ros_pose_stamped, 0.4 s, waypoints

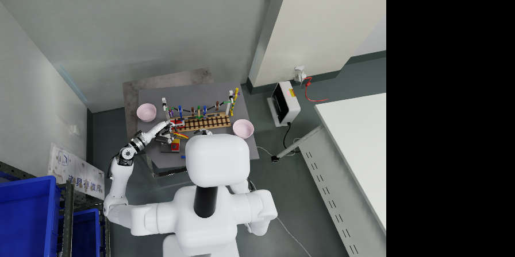R 393 -6 140, 15 93 34, 92 -25 28, 28, tips -39 125 189, -45 172 207, -50 121 152, -70 125 143, -91 131 136. L 386 79 204, -19 -95 -23, 94 -25 25, 10, tips 22 105 200, 22 152 212, 33 118 159, 55 122 155, 77 127 151. Camera -101 28 1124, 48 -3 -88, -11 -99 -2
right_pose: {position: {x: 0.3925, y: -0.0064, z: 0.1400}, orientation: {x: -0.375, y: -0.435, z: -0.697, w: 0.429}}
right_gripper: {position: 0.0284}
right_thumb: {thumb_x: -0.0390, thumb_y: 0.1254, thumb_z: 0.1894}
right_index: {index_x: -0.0448, index_y: 0.1721, index_z: 0.2074}
right_middle: {middle_x: -0.0500, middle_y: 0.1215, middle_z: 0.1520}
right_ring: {ring_x: -0.0702, ring_y: 0.1250, ring_z: 0.1432}
right_little: {little_x: -0.0910, little_y: 0.1306, little_z: 0.1360}
left_pose: {position: {x: 0.3856, y: 0.0791, z: 0.2035}, orientation: {x: 0.665, y: 0.413, z: -0.427, w: 0.452}}
left_gripper: {position: 0.0100}
left_thumb: {thumb_x: 0.0219, thumb_y: 0.1053, thumb_z: 0.2005}
left_index: {index_x: 0.0223, index_y: 0.1519, index_z: 0.2115}
left_middle: {middle_x: 0.0331, middle_y: 0.1182, middle_z: 0.1593}
left_ring: {ring_x: 0.0548, ring_y: 0.1218, ring_z: 0.1546}
left_little: {little_x: 0.0767, little_y: 0.1267, little_z: 0.1509}

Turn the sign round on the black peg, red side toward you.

right_pose: {position: {x: 0.3941, y: 0.0001, z: 0.1433}, orientation: {x: -0.371, y: -0.429, z: -0.704, w: 0.427}}
right_gripper: {position: 0.0264}
left_pose: {position: {x: 0.3917, y: 0.0630, z: 0.2036}, orientation: {x: 0.662, y: 0.394, z: -0.435, w: 0.466}}
left_gripper: {position: 0.0000}
